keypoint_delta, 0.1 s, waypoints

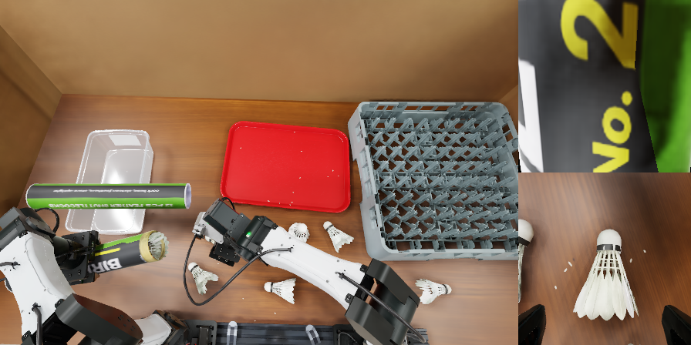R -84 796 159, -37 92 15, 34 -1 94, 73. L -392 757 97, 7 100 -1, -16 2 99, 68. Camera 891, 1 91 41, 100 -1 0

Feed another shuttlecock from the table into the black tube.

R506500500492498500498498508 L500500500507500460494501539
